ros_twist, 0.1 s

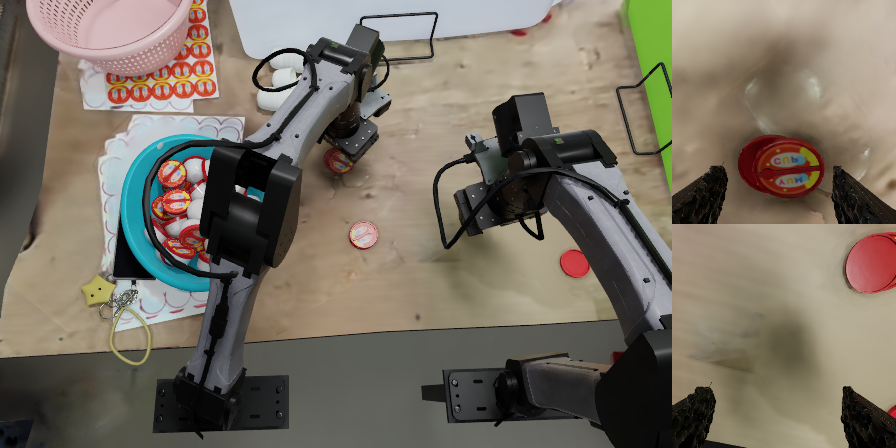R 268 -195 108, 12 3 -99, 25 -97 0, 72. L 431 21 40, 5 -3 -100, -68 -73 -1, 62. Camera 14 44 815, 33 0 -94, -3 -100 -1

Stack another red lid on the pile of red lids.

right_twist: {linear: {x: 0.000, y: 0.000, z: 0.000}, angular: {x: 0.00, y: 0.00, z: 0.00}}
right_gripper: {position: 0.072}
left_twist: {linear: {x: -0.002, y: -0.001, z: 0.004}, angular: {x: 0.01, y: -0.01, z: -0.03}}
left_gripper: {position: 0.061}
